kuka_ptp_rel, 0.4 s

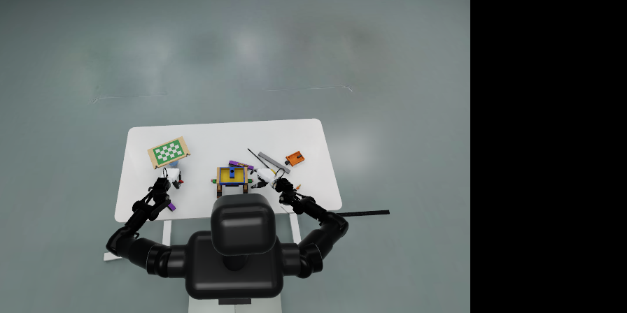R joints 40 -33 22 84 -84 -3 -15, 428 -96 49, -2 85 -53, 100 2 -1, 67, tips -45 109 188, -42 191 201, -49 123 148, -68 130 138, -88 137 128. L joints -23 39 -52 -91 104 -24 28, 425 281 56, 0 -42 -91, 100 6 -2, 6, tips 36 118 188, 39 163 198, 43 125 148, 65 130 140, 85 134 133. Camera -90 -7 1309, 47 0 -88, -1 -100 0

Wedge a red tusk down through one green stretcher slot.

R: GRIP(73.1)
L: PTP_REL {A1 3.03, A2 -0.44, A3 -4.78, A4 2.17, A5 -8.31, A6 3.39, A7 -10.43}
L: GRIP(0.0)
